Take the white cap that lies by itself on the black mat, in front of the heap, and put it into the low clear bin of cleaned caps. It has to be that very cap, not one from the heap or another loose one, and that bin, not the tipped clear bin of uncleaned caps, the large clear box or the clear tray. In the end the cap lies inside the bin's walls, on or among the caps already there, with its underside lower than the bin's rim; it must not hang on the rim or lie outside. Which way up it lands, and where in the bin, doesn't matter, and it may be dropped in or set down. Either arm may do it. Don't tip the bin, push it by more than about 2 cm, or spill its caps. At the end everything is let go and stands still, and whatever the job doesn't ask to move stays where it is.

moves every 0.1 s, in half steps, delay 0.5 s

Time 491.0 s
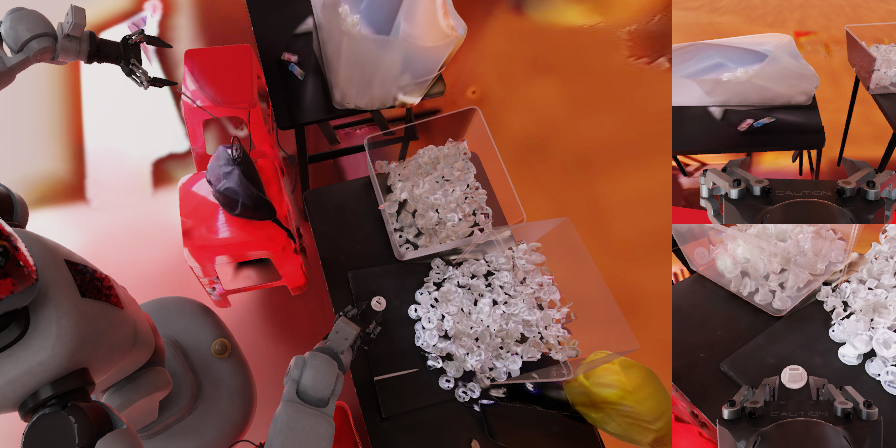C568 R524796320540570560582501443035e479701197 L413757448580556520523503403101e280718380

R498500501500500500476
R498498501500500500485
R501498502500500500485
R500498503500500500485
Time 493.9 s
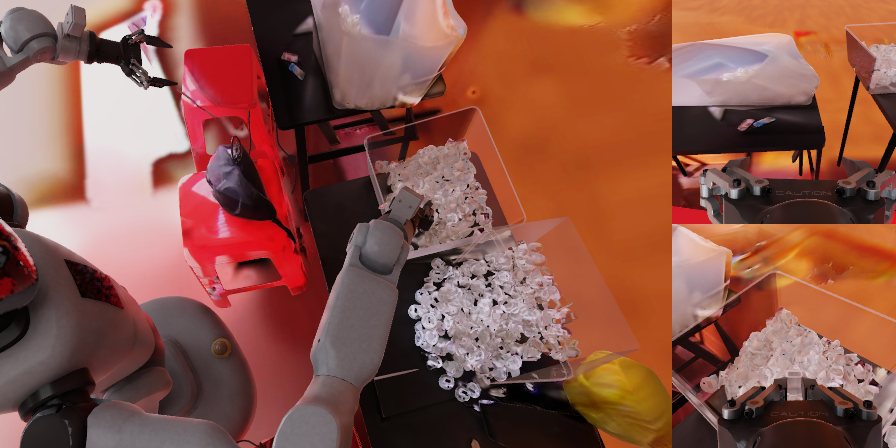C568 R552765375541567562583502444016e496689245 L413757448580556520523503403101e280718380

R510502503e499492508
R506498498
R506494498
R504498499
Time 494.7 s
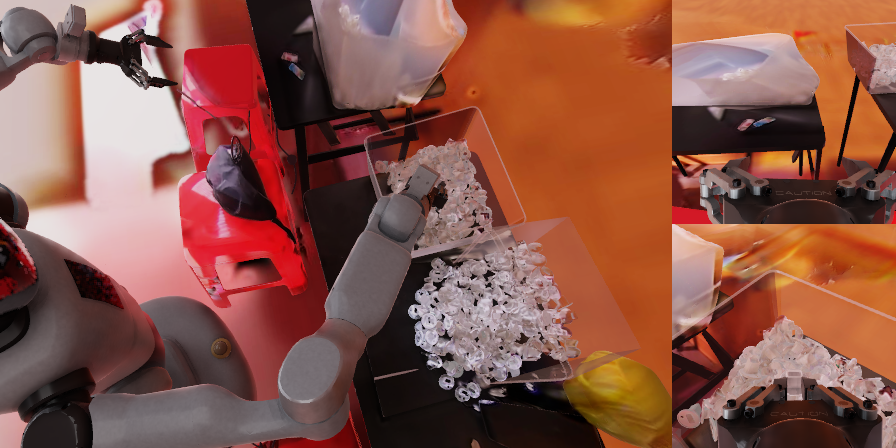C568 R561775389541567562582502443016e496695265 L413757448580556520523503403101e280718380

R499498498502500499525
R499496498502500499525
R490484487500500500522
R485470479500500500508
R470442463
R454424452
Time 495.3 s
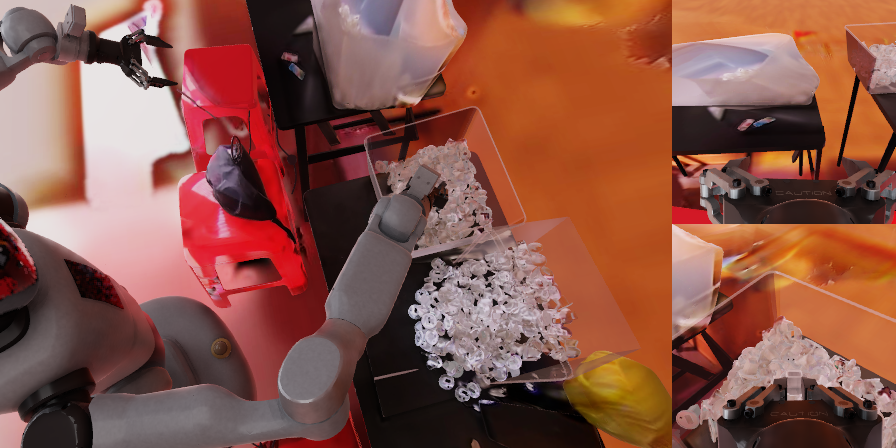C568 R561775389542566562582502443017e496695264 L413757448580556520523503403101e280718380

R459430461
R467452475
R479482488e494474485
R490492497e496482498
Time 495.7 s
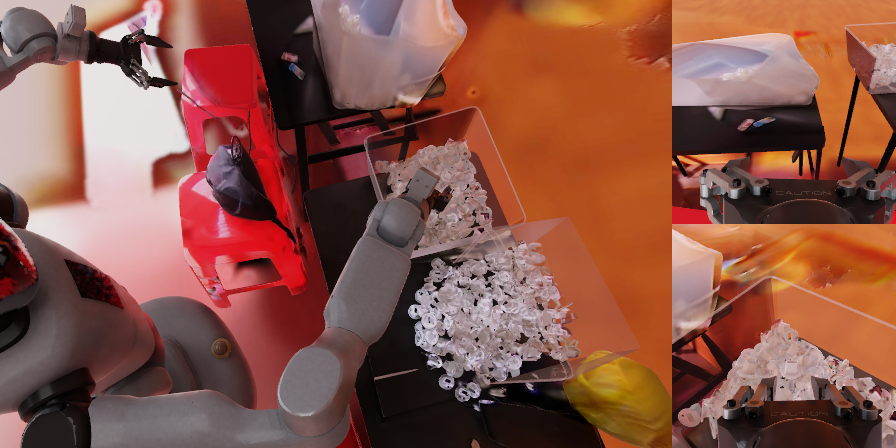C568 R560770385543566562582501442039e496692259 L413757448580556520523503403101e280718380

R496502501
R496502501
R496502501
R496502501
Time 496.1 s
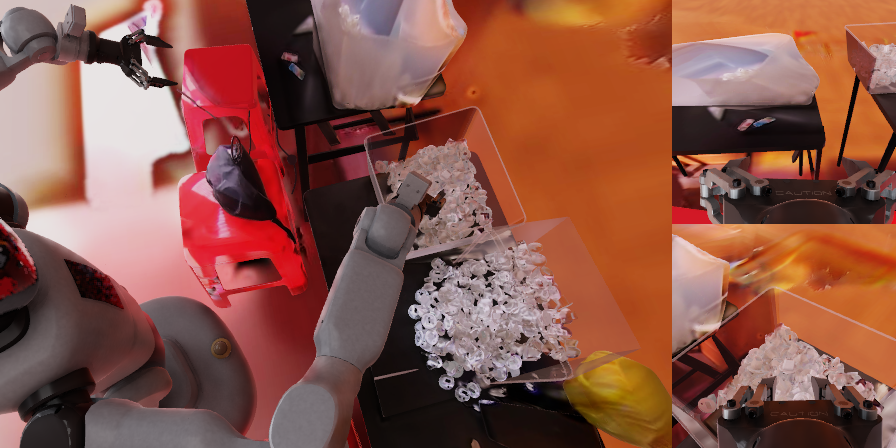C568 R554759378542566562582502443040e496685249 L413757448580556520523503403101e280718380

hold
hold
hold
hold
hold
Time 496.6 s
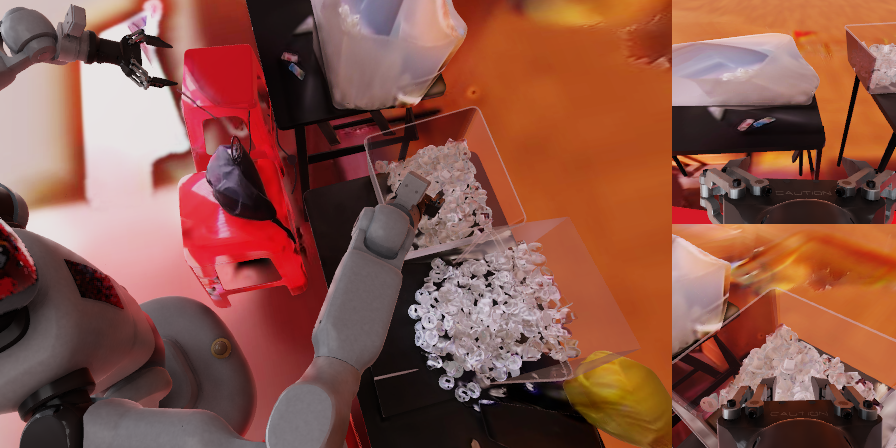C568 R553758378542566562582502443040e495683249 L413757448580556520523503403101e280718380

hold
hold
hold
hold
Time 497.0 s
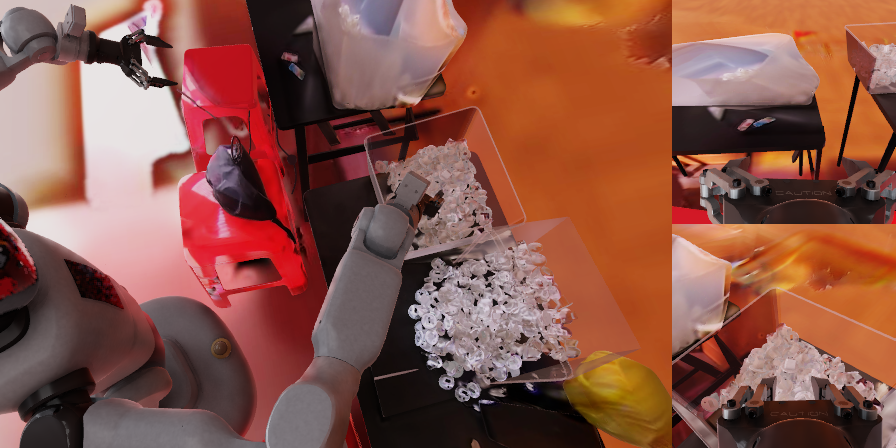C568 R553758378542566562582502443040e495683249 L413757448580556520523503403101e280718380

hold
hold
hold
hold
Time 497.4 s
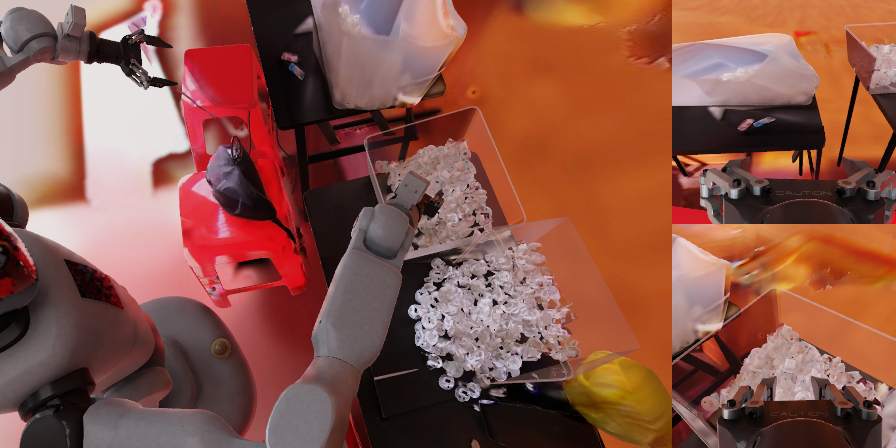C568 R553758378542566562582502443040e495683249 L413757448580556520523503403101e280718380

done
